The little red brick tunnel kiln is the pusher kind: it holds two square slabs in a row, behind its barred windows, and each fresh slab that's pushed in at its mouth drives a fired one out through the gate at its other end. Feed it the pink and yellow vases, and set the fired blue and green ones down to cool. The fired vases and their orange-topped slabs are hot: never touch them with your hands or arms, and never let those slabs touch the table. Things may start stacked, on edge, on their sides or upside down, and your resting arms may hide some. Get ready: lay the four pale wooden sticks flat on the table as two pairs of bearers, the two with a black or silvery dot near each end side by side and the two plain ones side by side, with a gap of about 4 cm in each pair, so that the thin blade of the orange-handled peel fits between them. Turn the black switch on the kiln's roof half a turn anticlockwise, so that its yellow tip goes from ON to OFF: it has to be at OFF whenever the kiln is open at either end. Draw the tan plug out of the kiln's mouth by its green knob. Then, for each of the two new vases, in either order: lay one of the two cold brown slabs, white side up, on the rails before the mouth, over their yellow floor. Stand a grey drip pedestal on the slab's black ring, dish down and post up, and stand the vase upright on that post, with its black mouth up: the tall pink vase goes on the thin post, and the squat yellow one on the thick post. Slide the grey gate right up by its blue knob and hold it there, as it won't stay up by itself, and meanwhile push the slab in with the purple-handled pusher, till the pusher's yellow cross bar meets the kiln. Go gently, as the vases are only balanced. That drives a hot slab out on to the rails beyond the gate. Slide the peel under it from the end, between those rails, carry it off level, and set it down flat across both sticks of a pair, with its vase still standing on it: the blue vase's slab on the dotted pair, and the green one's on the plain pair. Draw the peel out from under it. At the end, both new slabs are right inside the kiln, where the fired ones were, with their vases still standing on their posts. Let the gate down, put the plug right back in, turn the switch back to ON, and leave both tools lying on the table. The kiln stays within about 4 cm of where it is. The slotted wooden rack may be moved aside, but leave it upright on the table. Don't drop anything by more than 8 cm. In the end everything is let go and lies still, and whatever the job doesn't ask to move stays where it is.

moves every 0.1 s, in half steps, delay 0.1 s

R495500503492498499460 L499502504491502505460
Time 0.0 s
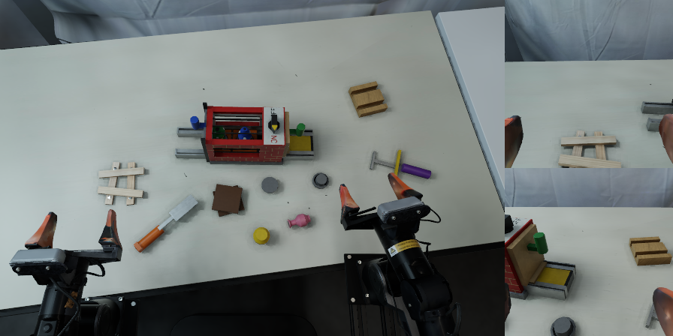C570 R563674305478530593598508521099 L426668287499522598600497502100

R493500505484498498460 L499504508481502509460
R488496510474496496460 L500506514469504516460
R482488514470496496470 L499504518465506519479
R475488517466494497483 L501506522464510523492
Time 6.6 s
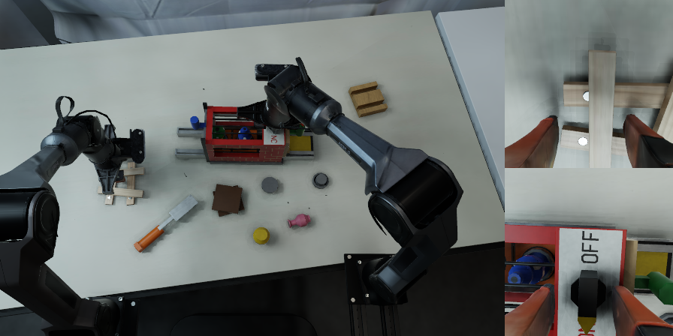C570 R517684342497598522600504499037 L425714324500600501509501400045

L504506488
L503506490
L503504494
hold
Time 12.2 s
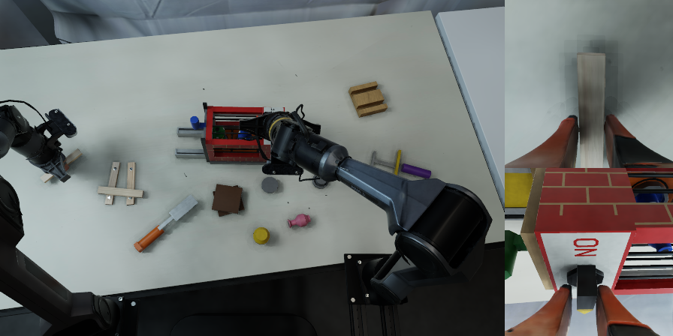C570 R517683342495582557400493501013 L389713326500600499569499428017

R498502498500500500522 L500510500
R498502498500500500522 L500520500
R502502498500500500512 L500524500
R504502499 L500524498
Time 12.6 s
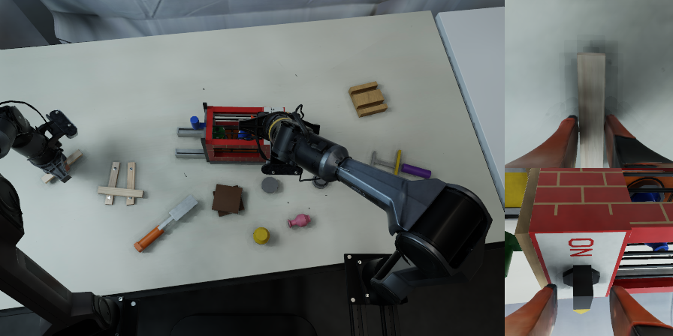C570 R517683343494581558400492501034 L389714326500600498569499428017

R506486487498500498500 L503518496
R507470477 L503512492
R510452469 L503508492
R513446467 L505508491
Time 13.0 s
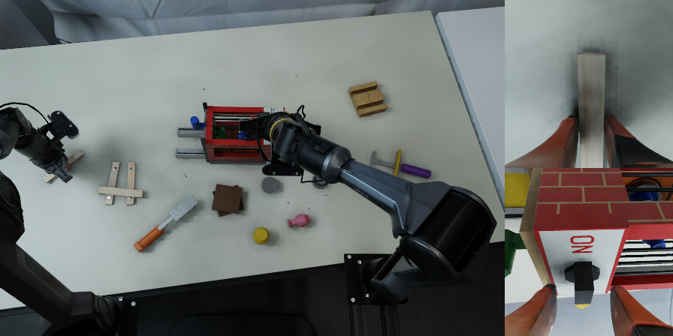C570 R517681341494581558400491501034 L389716327500600499569499428017

R512448471 L503508490
R507456481 L503508490
R504460486 L503504494
R504464488 L503502496
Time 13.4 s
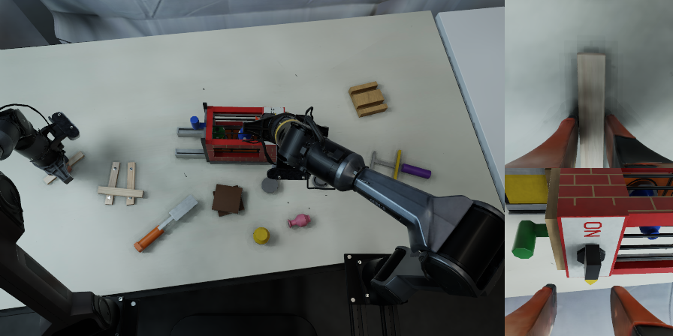C570 R519674337495582557400493502034 L389717326500600499569499428017

R504466488
R503470490
R503472490
R501472490
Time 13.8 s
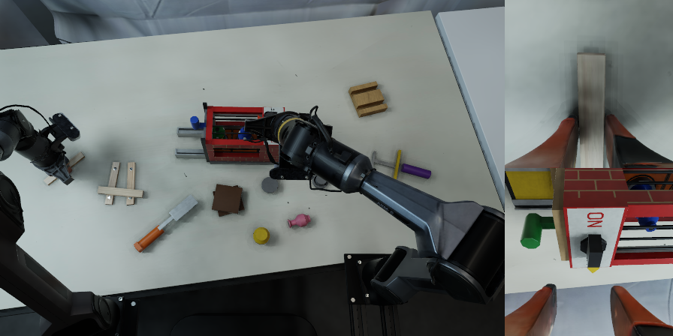C570 R520671336495582557400493502034 L389717326500600498569498428017

R501472490
R501474492
R499480494
R499486496
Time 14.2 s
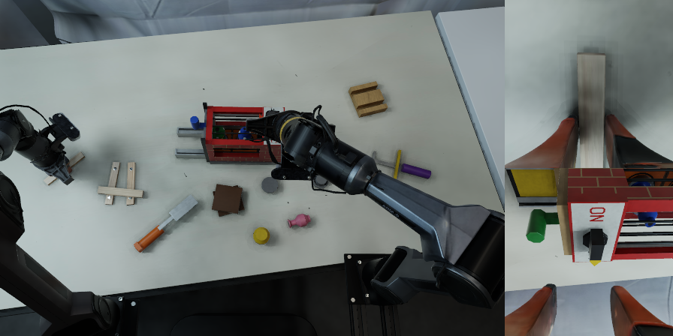C570 R521668335495582557400493502034 L389717326500600498569498428017

R497488495
R497488495
R496488497
R498490498
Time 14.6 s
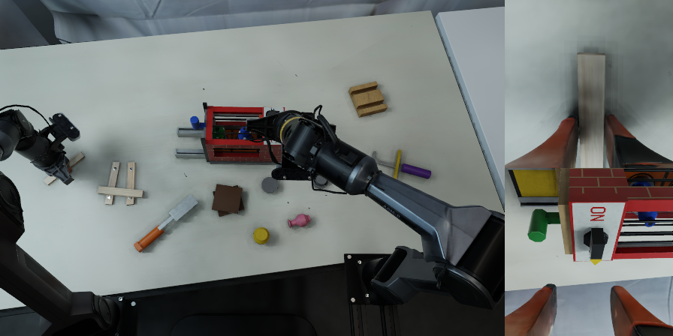C570 R521667335495582557400493502034 L389717326500600498569498428017

R500494498
hold
hold
hold
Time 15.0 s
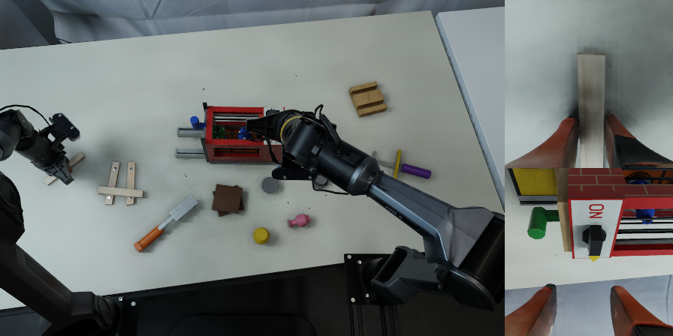C570 R521666334495582557400493502034 L389717326500600498569498428017

hold
hold
L500500500500502500529
L500500500500502500529
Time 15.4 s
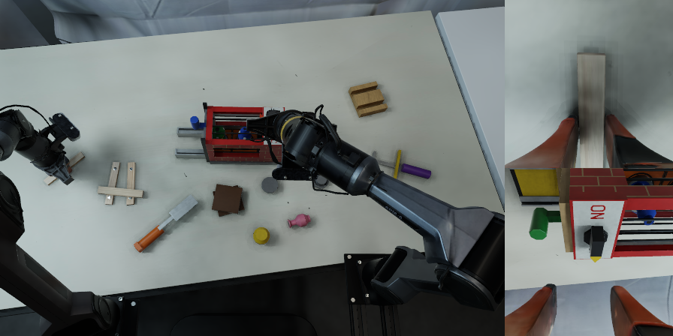C570 R521666334495582557400493502034 L389717326500600498569498428021

L500500500502500500520
hold
hold
hold
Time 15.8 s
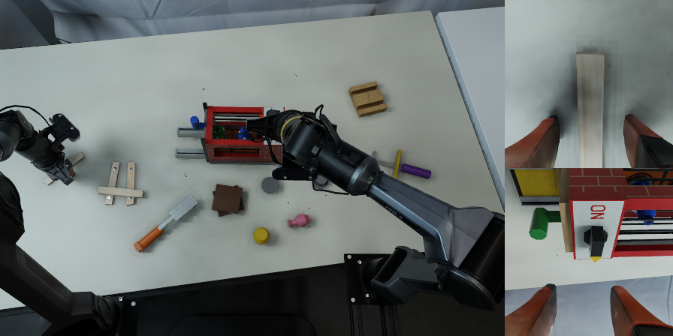C570 R521666334495582557400493502034 L389717326500600499569499428044

hold
L500474500
L500448498500500500500
L521430491498514500500
L540424485498528500500
L557434480500540500500
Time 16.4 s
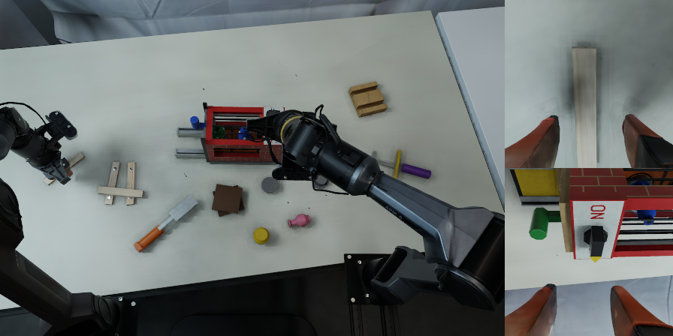C570 R521666334495582557400493502034 L390711325500600499567499426044

L570450474500546500500
L575466466498548500500
L575472466496548499500
L575474468498548500500
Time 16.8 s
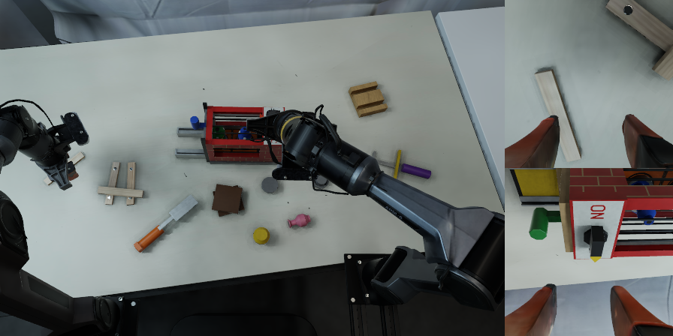C570 R521666334495582557400493502034 L400703321500600500547500412044

L575476468498550500500
L575482468498550500500
L573486468498548500500
L551490479498532500500
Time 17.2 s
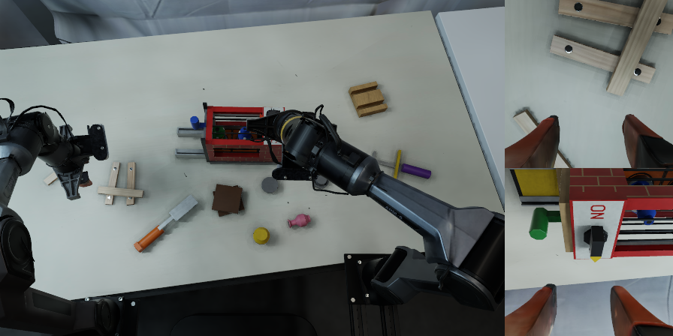C570 R521666334495582557400493502034 L412700316499600500522500402044

L545492482500528500500
L543494484500528500500
L545496482500530498500
L534496489500522498500
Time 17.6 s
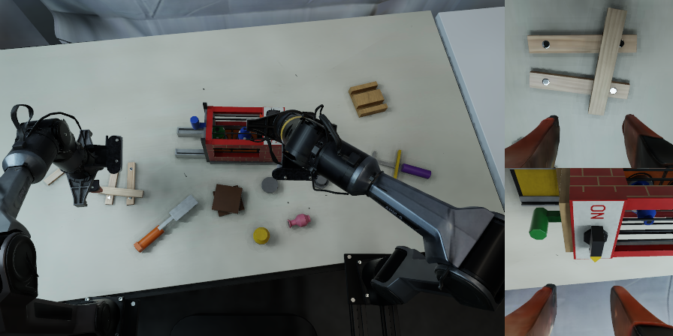C570 R521666334495582557400493502034 L419699312499600499505499400044

L525502493502516498500
L521508497502512500500
L519510497502510500500
L519510497500510500500
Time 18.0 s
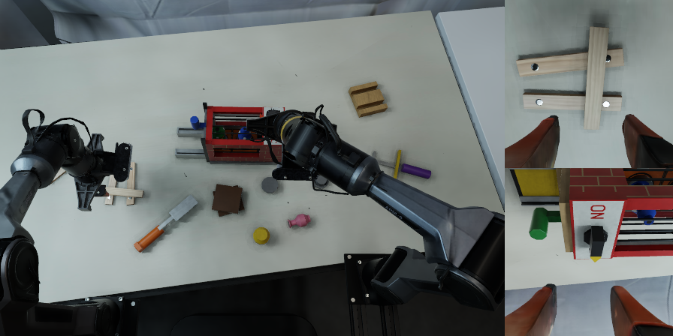C570 R521666334495582557400493502034 L423700311500600499496499400044

L517510496500510500500
L517510496500510500500
L515512494500510500500
L512508498500506500500
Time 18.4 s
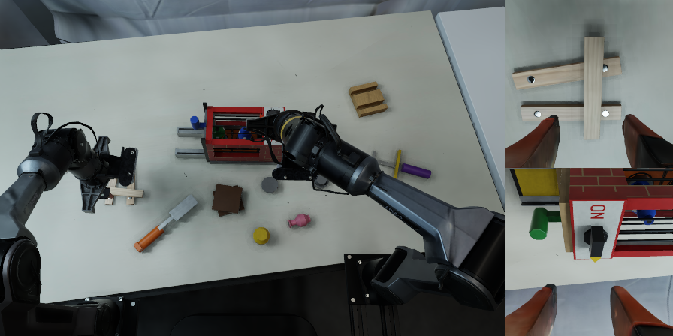C570 R521666334495582557400493502034 L425702310499600499492499400044

L508504499
L506500501
L506500499
L506500499
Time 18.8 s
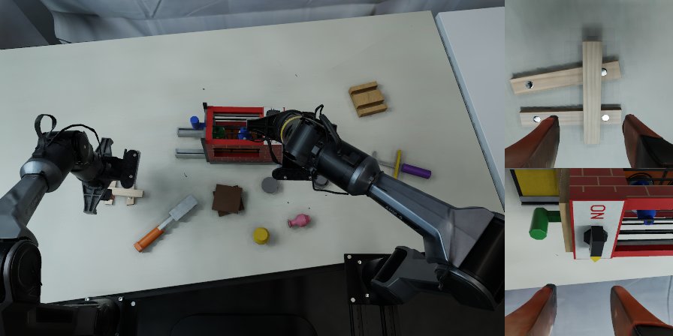C570 R521666334495582557400493502034 L425703310499600500490500401044

L504500499
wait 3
L502520500
L502536500
L500538498
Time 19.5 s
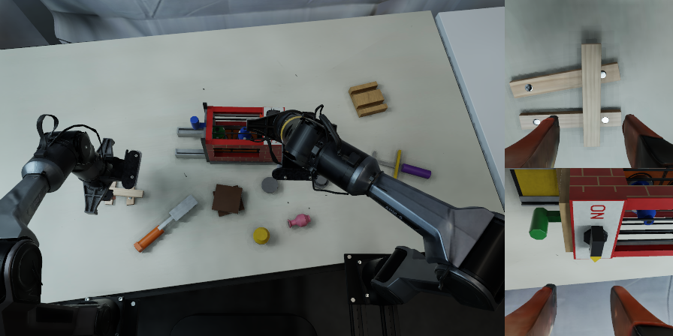C570 R521666334495582557400493502034 L426704310499600500489500401044

L500538500
L500532500
L500530500
L500526498
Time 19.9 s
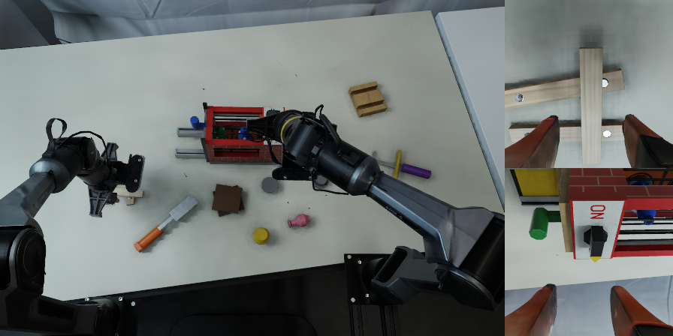C570 R521666334495582557400493502034 L426709310499600500490500401044

L500522498
L500522498
L500522498
L500522498
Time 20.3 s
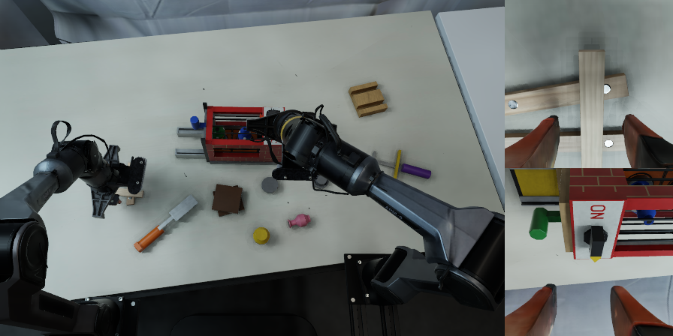C570 R521666334495582557400493502034 L426713310499600500490500401044

L500516498
L500510498
L500506498
L500506498
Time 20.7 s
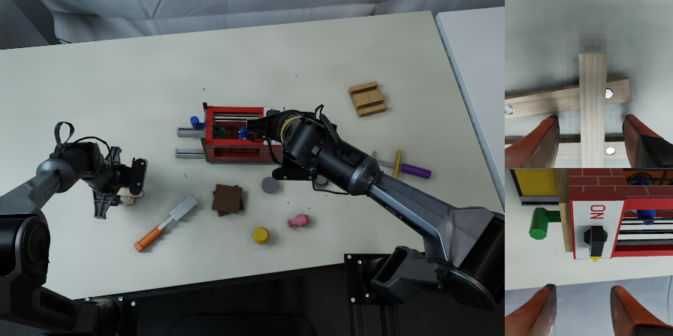C570 R521666334495582557400493502034 L426715310499600500490500401044

L501506496
L501504496
hold
hold
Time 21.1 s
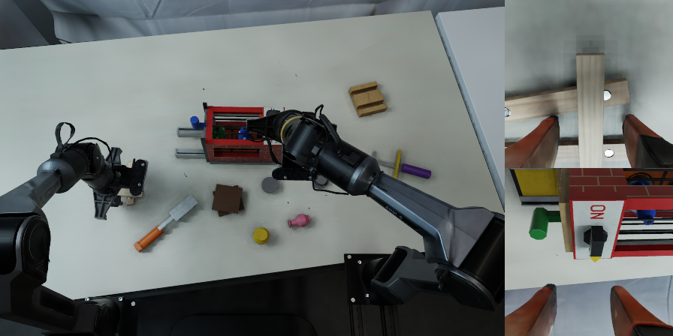C570 R521666334495582557400493502034 L426715309499600500490500401044

hold
R483506490492506503500 L500500500498500500465
R469510479483512506500 L500500500498500500465
R452522467473518508500 L500500502500500500479
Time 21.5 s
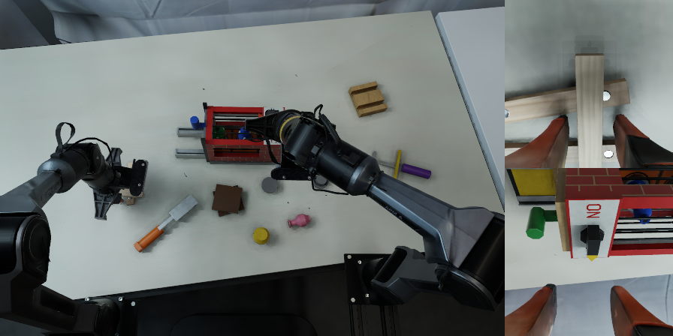C570 R519666334494582556400491502034 L426715309499600499489499401023

R444534456466522509500 L499498504500500500493
R439542449462524511500 L499498504500500500493
R437544447460524513500 L499498504500500500493
R437544447460524513500 L494474503500496500490
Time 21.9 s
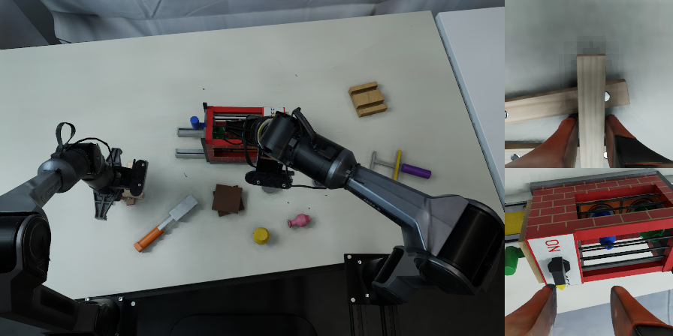C570 R509668328492590543402485513034 L426716309499600499489499401017

R435546446460526513500 L488452502500490500490
R435548446460526511500 L473458504500478500490
R435548446458524510500 L458470508500466500490
R459536462469518506500 L465484507502470500490
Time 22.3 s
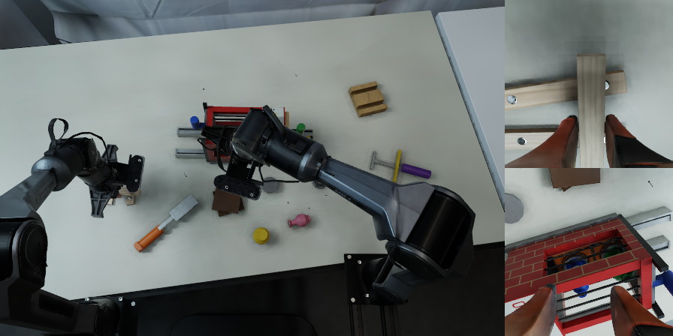C570 R497674320487595527406479528034 L424711310500600498494498400017

R459536460471518506500 L463490507502468500490
R452540457469520508500 L458494508500464500490
R462536466475516505500 L467494507500470502490
R457538462471516506500 L465494507500468502490
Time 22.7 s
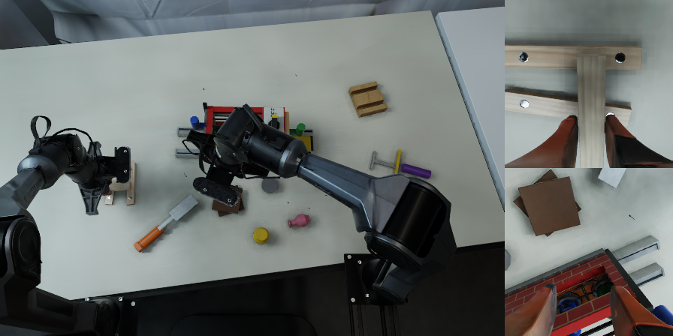C570 R488678315483598514411479540034 L419710311500600499512499401017

R449540459469518508500 L459496506500464502490
R458534466475514507500 L463496505500470502490
R455538461473516506500 L461498505500468502490
R447544458469518508500 L457498506498464500490
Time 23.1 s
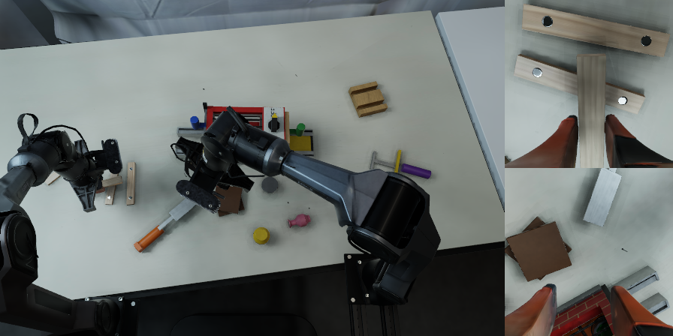C570 R481683309479598502415481549034 L414710312500600499528499404017

R456536468475516507500 L463496505498470500490
R450540465473516508500 L461496505500468502490
R445542462470518510500 L459496506500464502490
R454536469477516509500 L465496505500470502490
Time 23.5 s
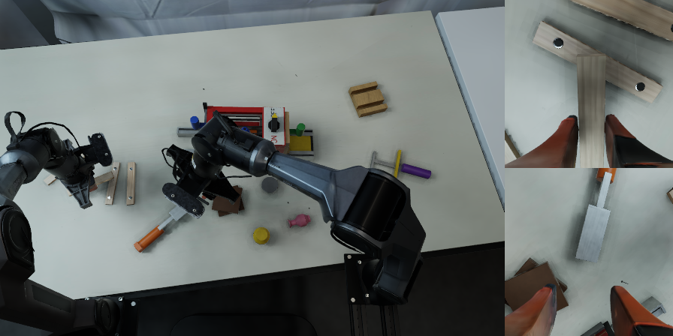C570 R474688304474596491420484558034 L409710314501600499544499410017

R454538469477516509500 L463496505500472502490
R456538470477516507500 L463496503498472502490
R458538470477514507500 L463496503498472500490
R469532477481512503500 L471496502500478500490
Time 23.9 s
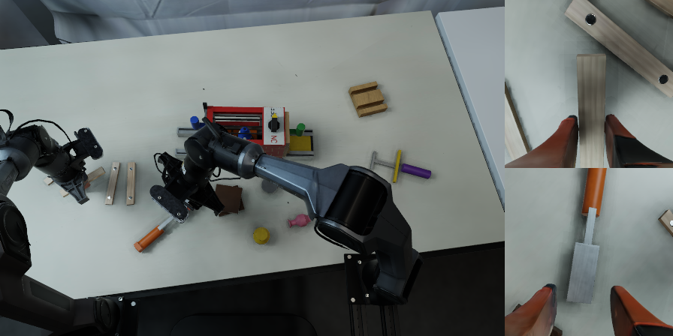C570 R466693299467593482426487566034 L404710315501600499557499418017

R476528483486508502500 L478502501500484502490
R480528485490506503500 L484508502500488502490
R482528485492506503500 L483510504500488502490
R484528486492504501500 L481508505502490502490
